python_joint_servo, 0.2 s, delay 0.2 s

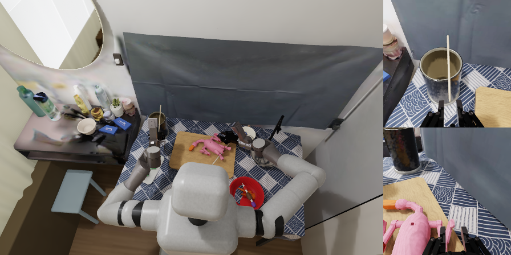R joints 80 48 -119 -77 78 -16 19, 559 -118 85, 51 76 -41, 83 -55 1, 25. L joints -10 36 20 -129 -75 47 68, 486 242 191, 86 8 -51, 9 -100 0, 19. Camera -181 10 1243, 56 4 -83, 7 -100 0
right.servo_j([1.400, 0.840, -2.082, -1.339, 1.354, -0.282, 0.336])
right.gripper.move(0.025)
left.servo_j([-0.174, 0.620, 0.358, -2.256, -1.313, 0.820, 1.181])
left.gripper.move(0.019)

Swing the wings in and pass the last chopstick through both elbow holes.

right.servo_j([1.355, 0.772, -2.070, -1.259, 1.376, -0.303, 0.342])
right.gripper.move(0.026)
left.servo_j([-0.187, 0.619, 0.373, -2.210, -1.278, 0.804, 1.133])
left.gripper.move(0.020)
